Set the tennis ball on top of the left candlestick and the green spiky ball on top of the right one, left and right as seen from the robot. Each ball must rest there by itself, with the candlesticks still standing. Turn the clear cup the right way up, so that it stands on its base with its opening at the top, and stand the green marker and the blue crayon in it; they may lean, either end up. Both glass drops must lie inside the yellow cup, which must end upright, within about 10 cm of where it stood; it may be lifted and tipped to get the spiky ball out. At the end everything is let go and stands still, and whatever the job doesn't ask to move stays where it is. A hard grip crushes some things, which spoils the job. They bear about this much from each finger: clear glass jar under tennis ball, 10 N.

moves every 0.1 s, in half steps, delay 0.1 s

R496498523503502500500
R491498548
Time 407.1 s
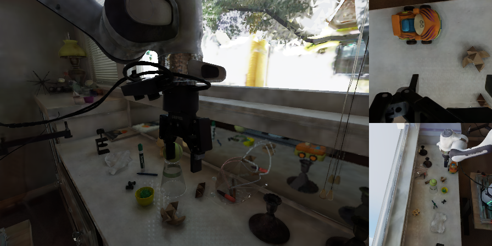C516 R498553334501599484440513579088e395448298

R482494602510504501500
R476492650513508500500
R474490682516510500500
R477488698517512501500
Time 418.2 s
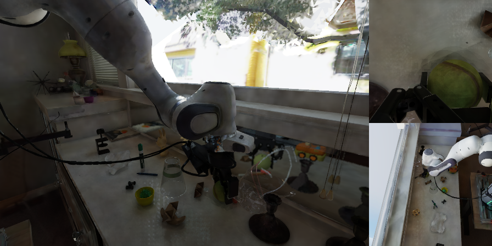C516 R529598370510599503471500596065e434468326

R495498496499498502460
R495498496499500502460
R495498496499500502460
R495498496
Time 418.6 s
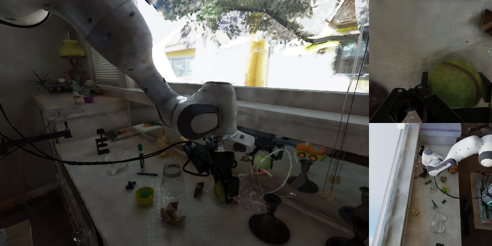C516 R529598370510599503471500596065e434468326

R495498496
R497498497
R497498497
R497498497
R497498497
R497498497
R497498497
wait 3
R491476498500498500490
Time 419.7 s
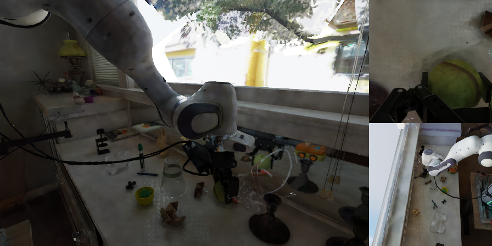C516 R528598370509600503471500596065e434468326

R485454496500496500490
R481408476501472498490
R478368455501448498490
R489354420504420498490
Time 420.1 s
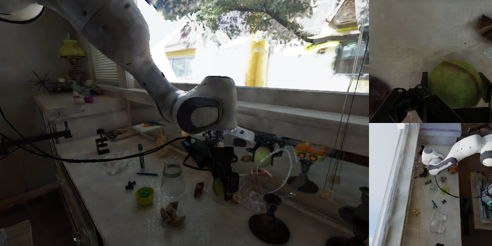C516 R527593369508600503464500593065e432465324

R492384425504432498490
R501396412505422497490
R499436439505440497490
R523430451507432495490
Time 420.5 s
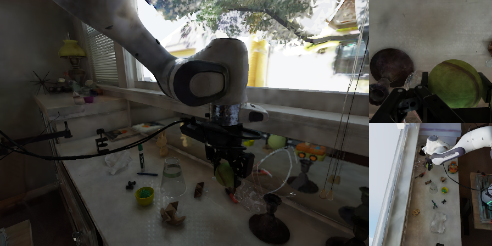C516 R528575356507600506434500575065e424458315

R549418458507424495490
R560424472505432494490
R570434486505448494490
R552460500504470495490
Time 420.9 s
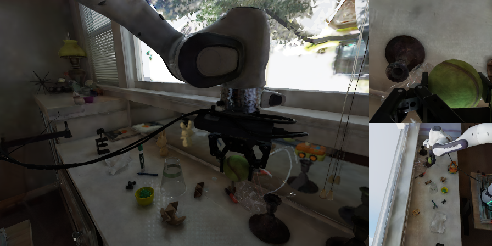C516 R532565348505599510413499549065e422456310

R538484511503482497490
R527500515503492497490
R525506514
R523504509
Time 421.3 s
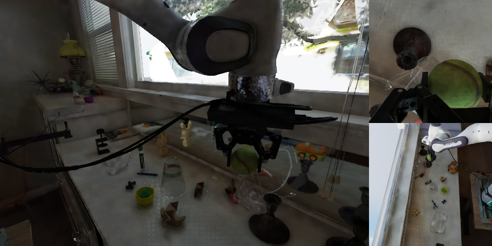C516 R535561348504599511408500540064e423456310

R525502508
R523500507
R517502504
R510502503
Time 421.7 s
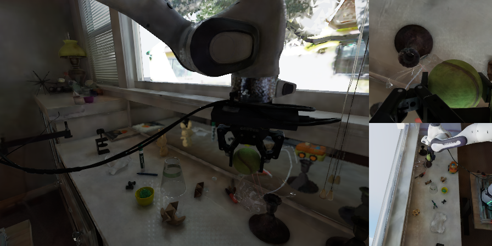C516 R537561349505599512408500539064e425457310

R505502504
hold
hold
hold
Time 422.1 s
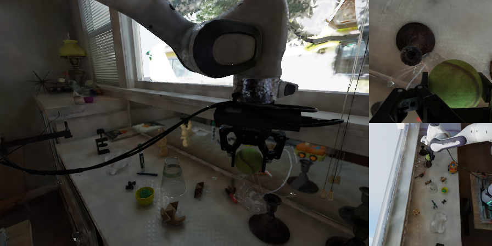C516 R538561349505599513408500539064e426458310

hold
hold
hold
R497500497
R497500497
R497500497
R497500497
R497500497
R497500497
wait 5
R516504490
R535510480
R562522466
R590534458
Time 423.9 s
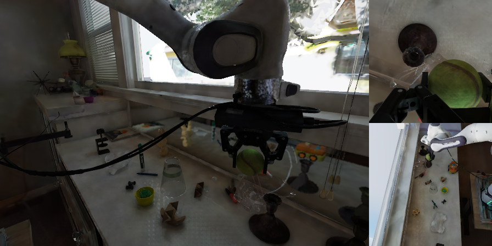C516 R539562348506599513408500540064e427458310

R590550468
R578564482
R555568500
R539566512
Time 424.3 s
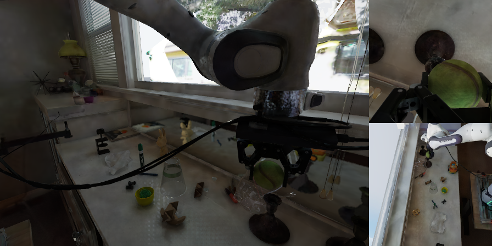C516 R547567341506599512409501541064e433462310

R530552515
R522540514
R521524512
R518514513
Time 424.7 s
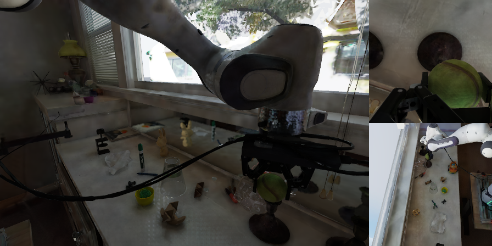C516 R550575341506599512409500541064e437465311

R518508513
R515506513
R515506513502496501524
R515508513502496501524
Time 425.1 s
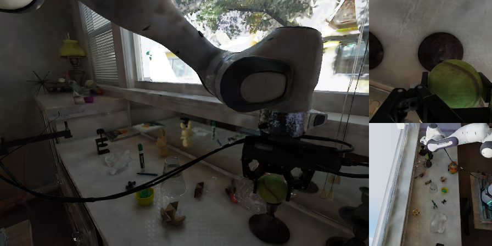C516 R550575341506599512409500541064e438466312

R514508512500496503524
R509508508500496503516
R502506504500498503508
hold
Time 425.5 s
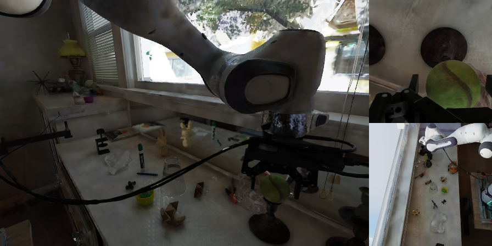C516 R552576343506599513408501539088e439467312

R494498498
R494496498
R495496496
R495496496
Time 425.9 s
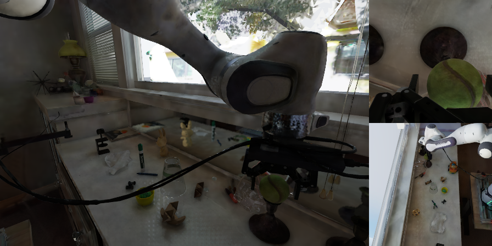C516 R552577343505599513408500539088e440468312

R495498496
R497498497
R496496499
R496496499
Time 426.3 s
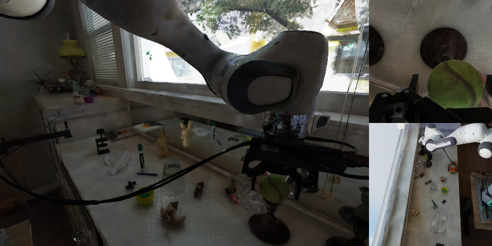C516 R552576343505599513408500539088e440468312

R496496499
R496498499
R496498499
R496498499
R496498499
R496500499
R496500499
R496502499
hold
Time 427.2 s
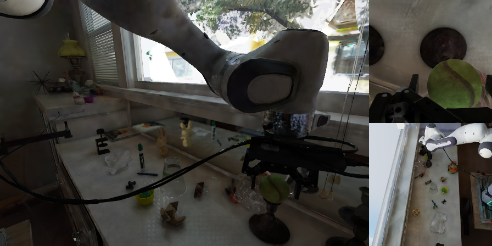C516 R552576343505599513408500539088e440468312

hold
hold
hold
hold
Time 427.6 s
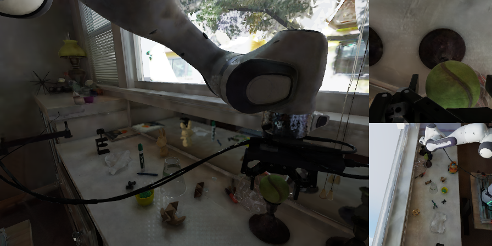C516 R551576343505599513408499539088e439467312

hold
R501482498
R501462496
R497426497
R493396496
R478398539503500500500
R467414579505500497500
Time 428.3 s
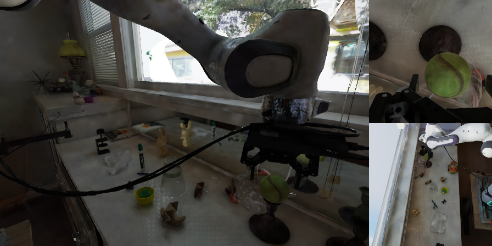C516 R551567343506599514408500539088e436465311

R461456608507502498500
R458494621507504498500
R471522593506504500500
R490536562503506497500
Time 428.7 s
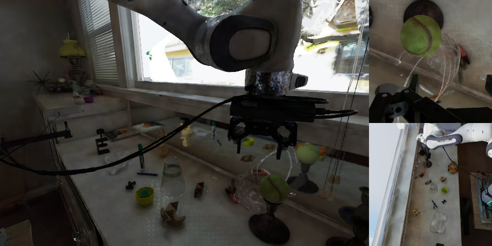C516 R545558358506598518407499536088e431461312

R505530528501506498500
R512520510500508497500
R517514504500508497460
R517510504500506497460
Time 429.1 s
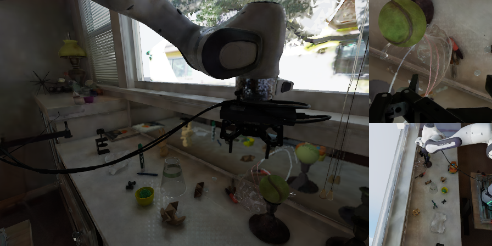C516 R542561363506598519407499536086e430461313

R517510504500506497461
R517510504500506497470
R515510504498506499479
R512508505498504499489
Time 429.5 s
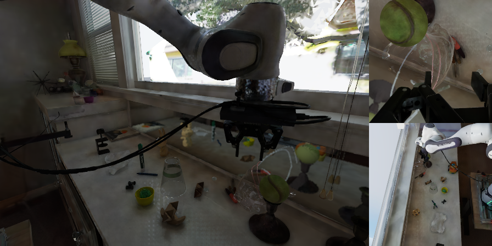C516 R543561363507598519407499538052e431461314

R510504503
R509500502
R507496498
R507496498
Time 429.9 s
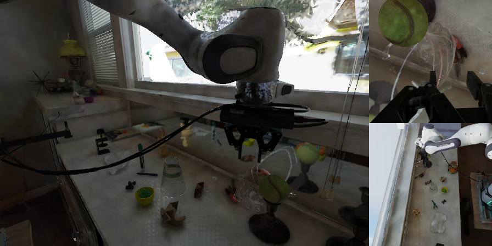C516 R544562364508598519408500539045e431462314

R503496497
hold
hold
hold
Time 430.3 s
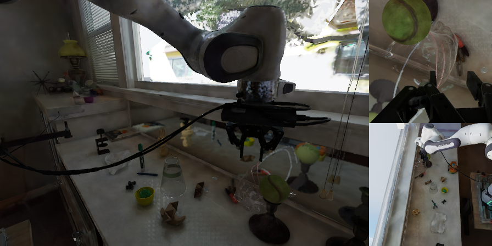C516 R545562364509598519408500540045e432462314

hold
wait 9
R504512501
R512526502
R515546504
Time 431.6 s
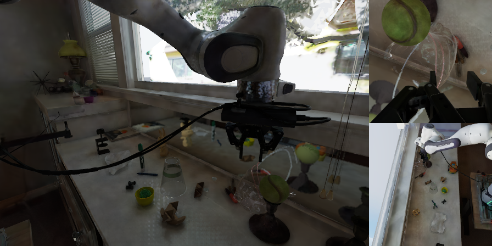C516 R545562364508598518408500539045e432462315

R518560507
R519558511
R521552512
R518540513
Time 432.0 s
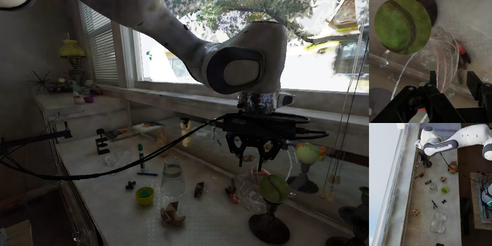C516 R545569364506598517408499539045e435464316

R517530514
R514518514
R512510513504500495500
R501504517507500498487
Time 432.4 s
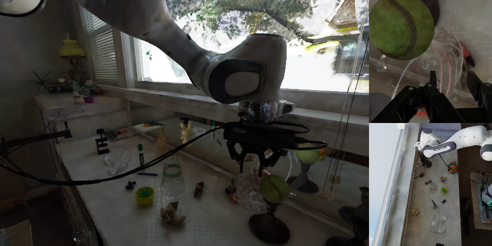C516 R546574364506598517408499539045e437466317

R492500519508502499487
R481498526510504503480
R471496531513506506489
R462494533517508511490
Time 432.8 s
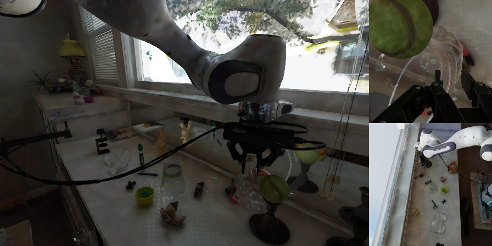C516 R545574365506598518408498540028e437466317

R453494531520512517500
R450490528523514522492
R450488525526516528492
R452484522526518528495
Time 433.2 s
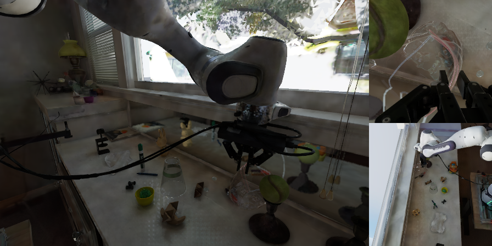C516 R541574369499597524411488543017e437466317

R459484520525516529500
R472486518520512520500
R483488517514508512500
R491492516510506506486
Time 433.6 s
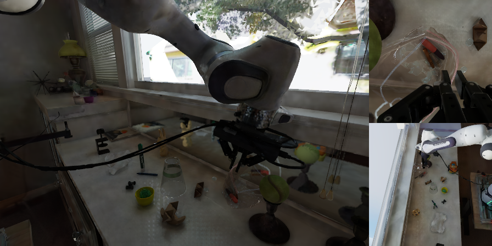C516 R536573370489594532416474547014e437466315

R493494518510504503486
R494494516509504502490
R497494513509504502500
R498496509507504501500
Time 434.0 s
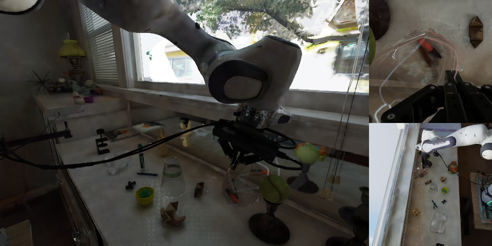C516 R535573371488593534416472547004e437466315

R499496504
hold
hold
hold
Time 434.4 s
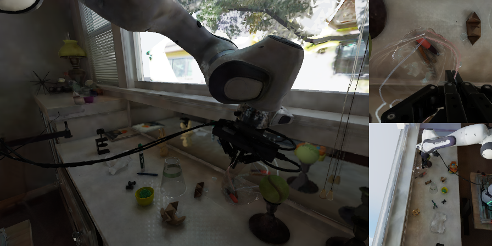C516 R535572372488592536418470548004e438466314

hold
R489500507493494496496
R481498513487488494496
R472496518481480492496
R466496521475476489496
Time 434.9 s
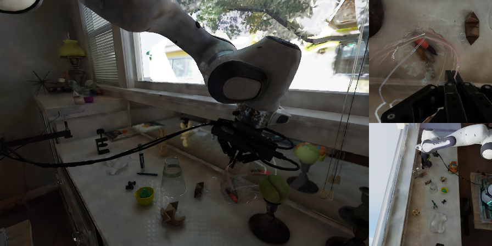C516 R534572374487593535416471546004e437466315

R471502512478482489496
R479508500481488492496
R489510488487494494496
R497508482488498495496
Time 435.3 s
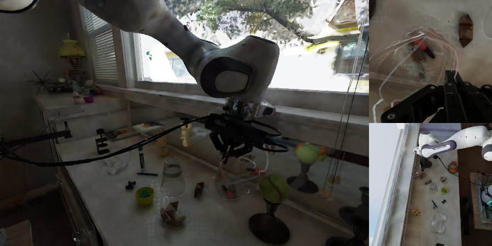C516 R529572378487595528411477540004e435465317

R501508480491500495536
R501506483491500495536
R501506483493500496533
R501506483493500496525
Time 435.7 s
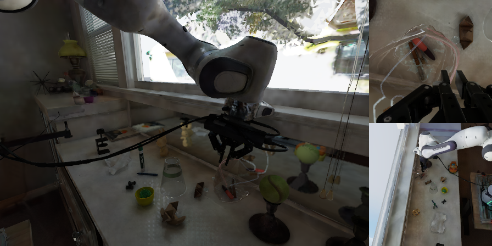C516 R529573378488596527411478540020e435465317

R502504486493500496516
R501502490494500498508
R501500496
hold
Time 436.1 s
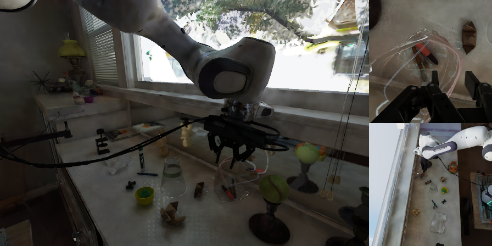C516 R529573376489596524411480540041e435465317

hold
hold
hold
hold
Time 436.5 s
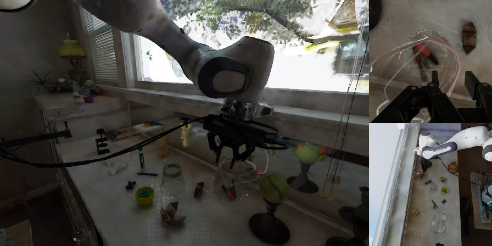C516 R529573376489597523411480540041e434465317

hold
R500500500500500500460
R500500500500500500460
R500500500500500500463
R500500500500500500473
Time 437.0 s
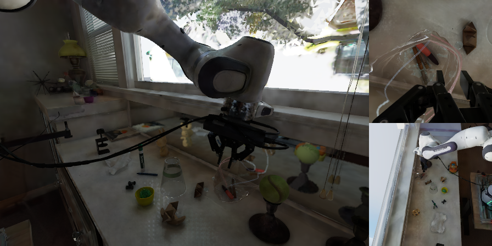C516 R529573376489597523411480540023e434465317

R500500500500500500481
R500500500500500500491
hold
hold
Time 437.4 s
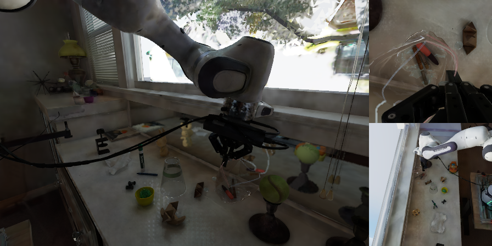C516 R529573376489597523411480540002e434465317

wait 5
R500500494
R500500487
R498502480
R497502476
R496502481
R496502486
